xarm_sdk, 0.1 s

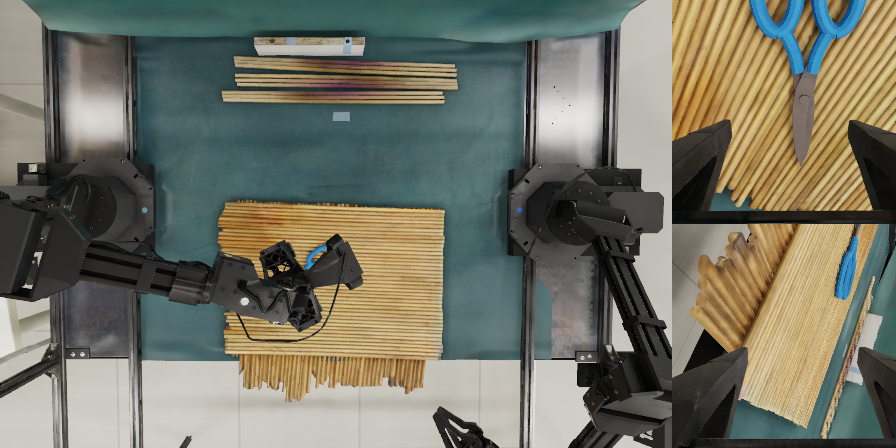R -413 -213 98, 49 75 -44, 26 36 90, 60. L -130 71 115, -1 -1 -100, -89 -45 1, 61. Camera -1 0 850, -3 -1 -100, 1 -100 1
right.set_servo_cartesian([-412.7, -213.4, 97.6, 116.3, -0.9, 146.1])
right.set_gripper_position(831)
left.set_servo_cartesian([-129.6, 70.6, 114.7, 179.5, -0.1, -63.4])
left.set_gripper_position(846)

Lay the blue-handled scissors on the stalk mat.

finish()
